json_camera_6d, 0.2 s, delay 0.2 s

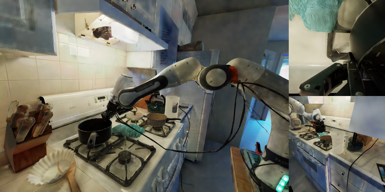R -254 171 763, -46 83 32, -40 12 -91, 7. Camera 413, 6 -98 -20
{"arm": {"position": [-0.254, 0.171, 0.763], "rotation": [0.791, 0.544, -0.280, -0.404, 0.121, -0.907], "gripper": 0.007}}

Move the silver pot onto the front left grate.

{"arm": {"position": [-0.251, 0.171, 0.763], "rotation": [0.796, 0.538, -0.277, -0.399, 0.123, -0.909], "gripper": 0.042}}
